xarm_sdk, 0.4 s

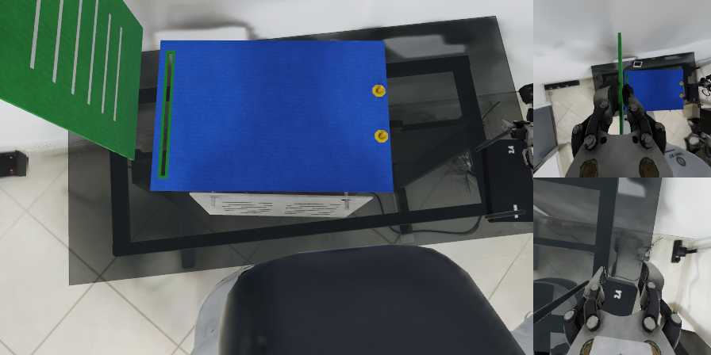R 465 -632 71, 59 4 -80, 14 -99 6, 59. L 521 238 730, 66 -12 -74, -13 -99 5, 4. Camera 185 28 1056, 20 -2 -98, -11 -99 0
right.set_servo_cartesian([464.6, -631.5, 70.8, 176.1, -36.4, 10.1])
right.set_gripper_position(416)
left.set_servo_cartesian([521.4, 238.3, 729.9, 176.0, -41.9, -4.7])
left.set_gripper_position(30)

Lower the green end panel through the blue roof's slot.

right.set_servo_cartesian([464.6, -631.5, 70.7, 176.1, -36.4, 10.1])
right.set_gripper_position(424)
left.set_servo_cartesian([517.4, 193.9, 712.0, 167.8, -38.5, -7.9])
left.set_gripper_position(0)
